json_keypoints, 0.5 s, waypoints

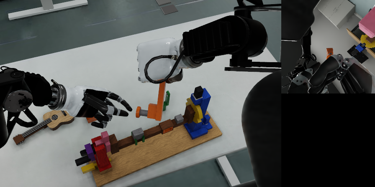R 374 17 320, -2 -15 -99, 41 90 -14, 11, tips -46 127 177, -52 165 195, -52 124 145, -72 130 134, -91 136 124. L 352 106 267, -41 -91 5, 66 -34 -67, 34, tips 51 110 185, 55 180 196, 55 125 144, 76 130 135, 96 133 126. Camera -14 172 858, 56 -15 -82, -26 -97 0
{"right": {"points": [376.6, 34.6, 439.0, 368.0, 2.7, 322.7, 380.7, 30.6, 318.2], "thumb": [-45.7, 127.4, 176.8], "index": [-52.2, 164.6, 195.4], "middle": [-52.4, 124.5, 144.9], "ring": [-71.6, 130.1, 133.8], "little": [-90.9, 136.1, 123.7]}, "left": {"points": [401.5, 215.3, 260.4, 369.5, 97.2, 248.4, 334.1, 115.4, 284.7], "thumb": [51.5, 109.6, 185.5], "index": [54.7, 179.6, 196.4], "middle": [55.1, 125.0, 144.0], "ring": [75.9, 129.7, 135.3], "little": [96.2, 133.3, 126.4]}}

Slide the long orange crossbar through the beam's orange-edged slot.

{"right": {"points": [370.6, 38.9, 445.6, 366.3, 10.6, 328.6, 374.1, 28.8, 325.6], "index": [-52.2, 164.4, 195.3]}, "left": {"points": [399.4, 210.3, 258.7, 367.5, 91.5, 246.0, 329.4, 112.3, 286.7], "thumb": [51.5, 109.8, 185.5], "index": [54.8, 179.2, 196.4]}}
